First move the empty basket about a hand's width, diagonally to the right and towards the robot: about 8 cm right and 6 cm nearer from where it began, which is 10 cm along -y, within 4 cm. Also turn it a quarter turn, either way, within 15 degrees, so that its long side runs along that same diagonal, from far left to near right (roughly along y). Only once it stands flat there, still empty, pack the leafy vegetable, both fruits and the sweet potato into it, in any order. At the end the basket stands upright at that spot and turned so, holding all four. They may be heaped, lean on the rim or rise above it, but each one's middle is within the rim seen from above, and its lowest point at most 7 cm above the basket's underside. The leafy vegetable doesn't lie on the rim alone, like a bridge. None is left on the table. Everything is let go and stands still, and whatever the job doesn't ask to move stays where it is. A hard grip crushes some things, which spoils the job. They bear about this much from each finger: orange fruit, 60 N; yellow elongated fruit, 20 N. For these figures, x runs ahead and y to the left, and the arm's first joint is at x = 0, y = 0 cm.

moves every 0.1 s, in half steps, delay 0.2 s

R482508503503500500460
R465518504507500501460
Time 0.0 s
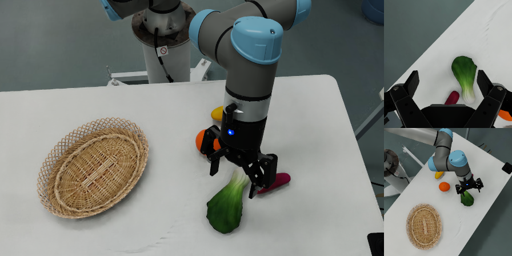C562 R519664302494588453576474441089

R421538510519502503460
R392550514529504506472
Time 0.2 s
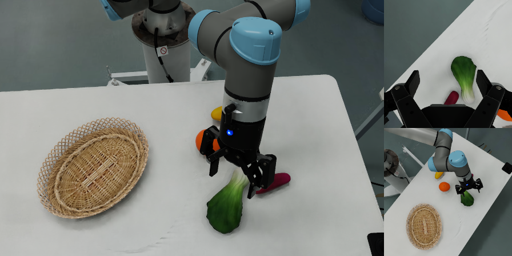C562 R517665302494589454576474441078

R367562516540506508489
R368564517546508507494
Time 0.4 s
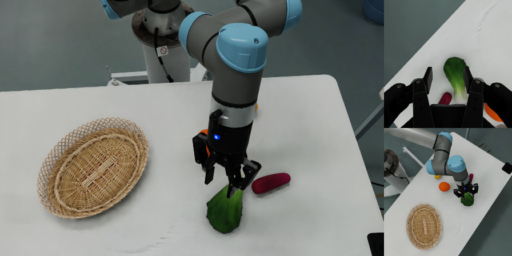C562 R510668303493591460576479439049

R368570517549508507500
R370572518549508507500
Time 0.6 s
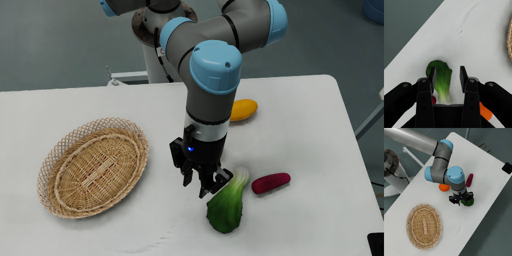C562 R494676305489597477575493434040

R372578518546506507500
R375580521543506508500
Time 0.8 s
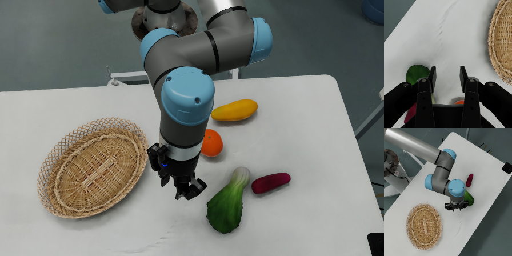C562 R485681307487598489574502432040

R394584521532504506500
R409584518523504504500
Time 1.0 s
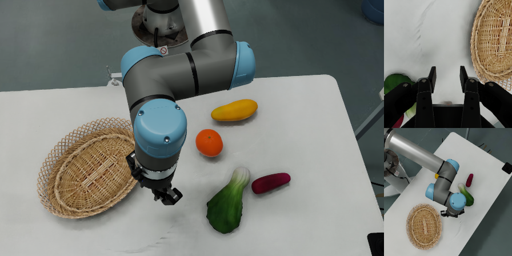C562 R471690309484598507572517432040

R443566512510502501500
R467550509
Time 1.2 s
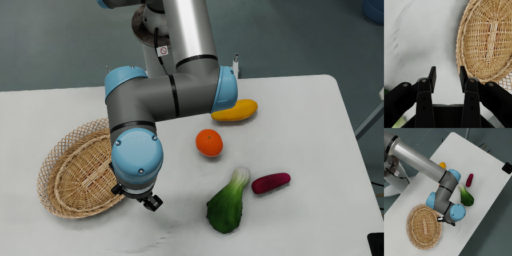C562 R462697311483597515571523433040

R492522504
R496510502
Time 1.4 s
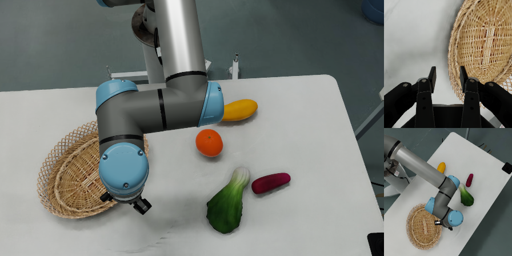C562 R459702312483597517570524433040

hold
hold
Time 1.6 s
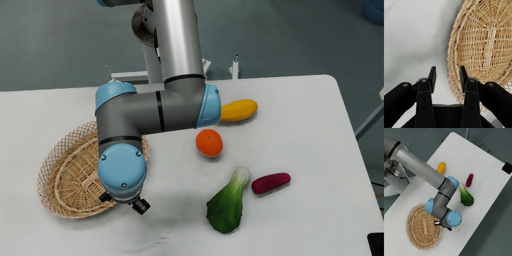C562 R458703312483597517570524433040

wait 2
R496524505
R492546509500498500500
R491556511
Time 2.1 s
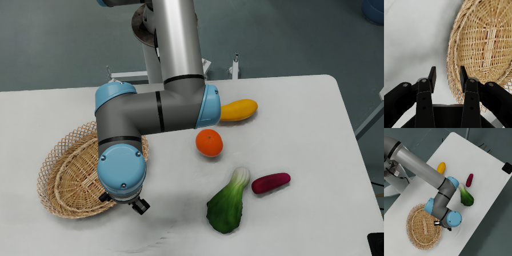C562 R458704312483597517570524433040

R491546508
R493526505500500503460
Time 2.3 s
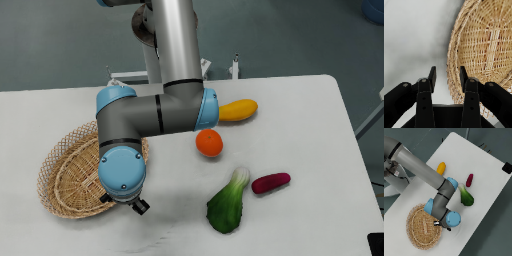C562 R457710313483597517571524434040

R496510502500500503460
R500498500500500500463
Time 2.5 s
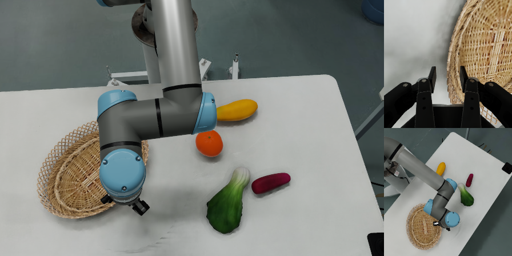C562 R457712314483597517571524434039

R502498501500500500481
R501498498500500500495
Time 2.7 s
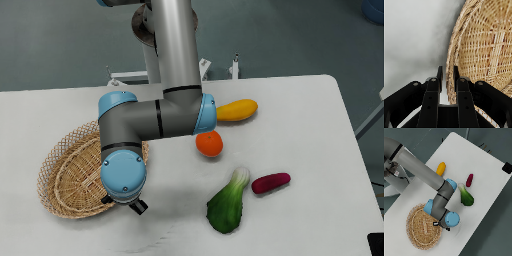C562 R456713314482597517571525434013

R501498498500500500495
R501498498500500500495
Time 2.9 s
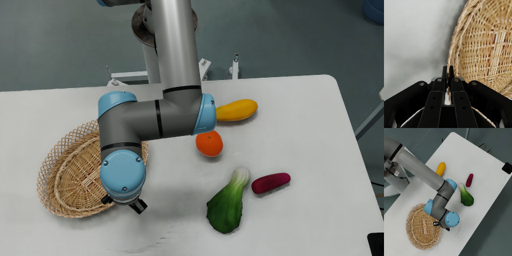C562 R456713314482597517571525434006

hold
hold
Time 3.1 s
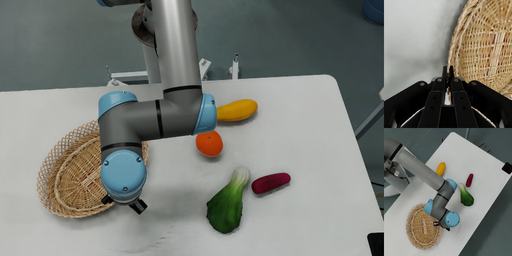C562 R456713314482597517571525434006

hold
R502492510500488500495
R503482521500478500495
R504476548498452499495
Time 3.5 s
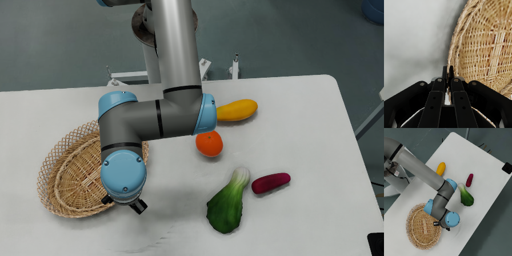C562 R456713314482597517571525434006

R503474568498436499495
R495480587500420500495
